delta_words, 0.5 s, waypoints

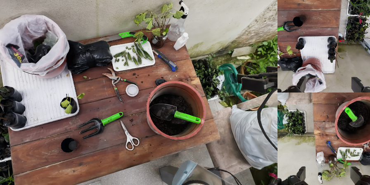R 371 452 195, -11 88 47, -96 3 -28, 88. L -325 452 7, -11 87 48, -97 2 -25, 88. Camera 885, 12 95 28, 99 -13 0

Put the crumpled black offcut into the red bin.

R left 14 down 52 away 42 tipnear 11 ccw 8 tipright 3
